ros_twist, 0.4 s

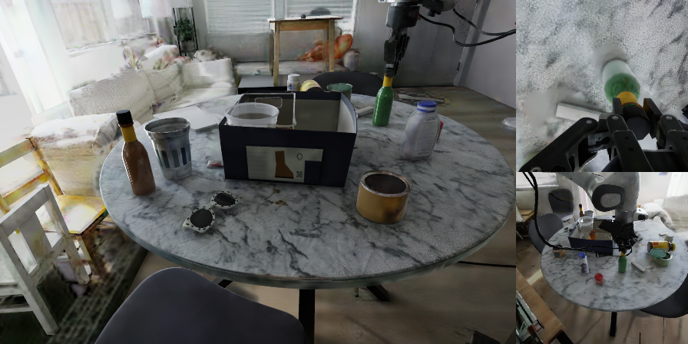R 554 -322 161, 1 0 -100, -1 100 0, 27. Camera 291 577 340, 57 -65 -50, -77 -64 -4

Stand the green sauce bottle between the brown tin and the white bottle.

twist: {linear: {x: 0.000, y: 0.000, z: 0.065}, angular: {x: 0.00, y: 0.00, z: 0.00}}
gripper: {position: 0.000}
